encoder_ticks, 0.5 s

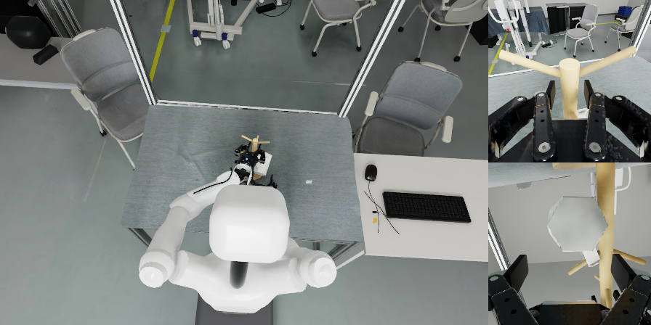R joints -20 11 33 -44 -122 -28 41, 507 -107 99, 99 -13 7, 12 98 13, 88. L joints -51 -3 -65 -67 -45 39 -20, 577 -62 236, 91 -28 -30, -29 -96 -1, 43. Camera -153 -2 1362, 49 -1 -87, 2 -100 3
1821,2178,2429,1549,658,1726,2510,88,1468,2011,1305,1283,1538,2495,1817,43

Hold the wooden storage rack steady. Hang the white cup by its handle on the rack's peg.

1937,2109,2534,1347,628,1620,2492,89,1490,2087,1255,1073,1496,2616,1731,71
